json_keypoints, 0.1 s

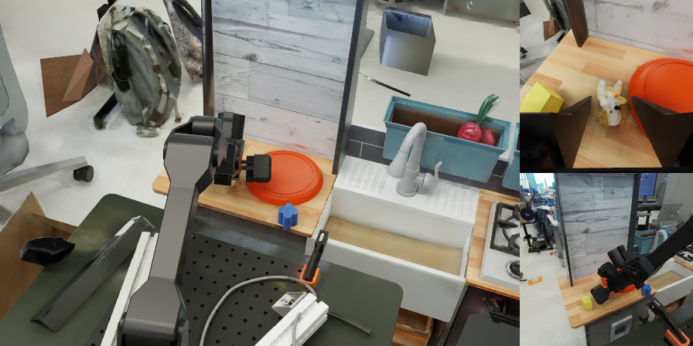R 583 173 28, 61 25 -75, 38 -92 1, 60. Camera -311 -283 982, 66 29 -69, 40 -92 1
{"arm": {"points": [509.5, 143.7, 118.6, 567.6, 210.1, 28.1, 597.9, 136.5, 28.6]}}

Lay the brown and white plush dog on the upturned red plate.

{"arm": {"points": [509.5, 144.0, 119.9, 568.7, 210.4, 30.0, 598.7, 136.6, 30.6]}}
